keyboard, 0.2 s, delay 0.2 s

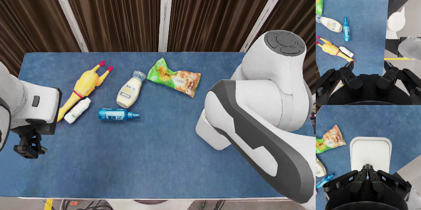R 213 651 250, -2 100 -1, 76 1 -66, 1. L -274 562 161, -2 100 -3, -1 -3 -100, 85. Camera 861, 1 92 39, 100 -1 0

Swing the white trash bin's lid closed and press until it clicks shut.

R> f7 s1 x1
